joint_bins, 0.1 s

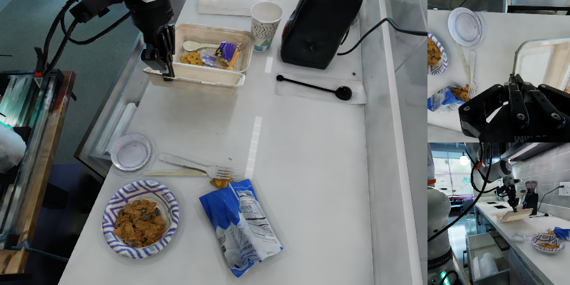R joints 10 -4 4 -132 -19 128 38, 506 69 135, 8 -25 -97, 24 95 -22, 2. Camera 587 -308 539, 2 45 -89, 100 -5 -1

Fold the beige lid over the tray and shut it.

131 133 131 137 122 116 133 1
